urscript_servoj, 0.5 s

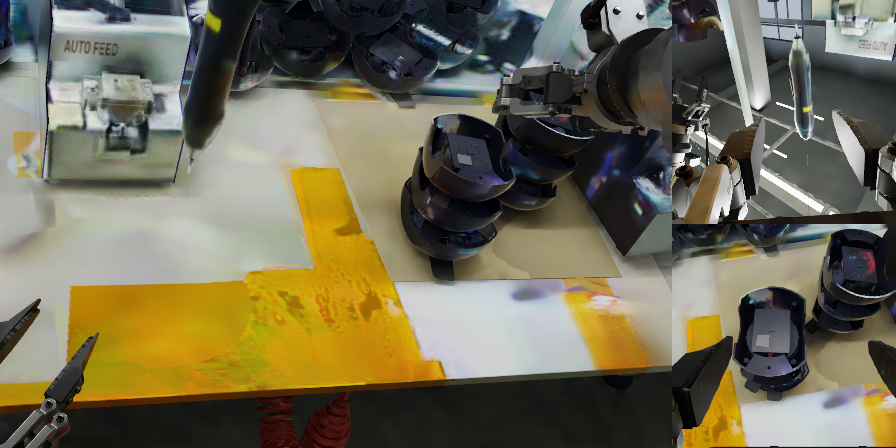R joints 31 26 -64 113 135 -21 66, 579 -277 194, 60 -11 -79, -17 -98 1, 88. L joints 80 -56 -15 -95 146 34 -27, 443 136 92, 74 -62 26, 64 77 0, 44. Camera -5 216 737, 61 -35 -71, -23 -94 27
servoj([0.5344, 0.4580, -1.1246, 1.9654, 2.3530, -0.3688, 1.1588]) # right
rq_move(32) # right
servoj([1.3997, -0.9761, -0.2688, -1.6528, 2.5406, 0.6012, -0.4747]) # left
rq_move(143) # left

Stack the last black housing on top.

servoj([0.5367, 0.4584, -1.1228, 1.9675, 2.3553, -0.3667, 1.1605]) # right
rq_move(31) # right
rq_move(141) # left
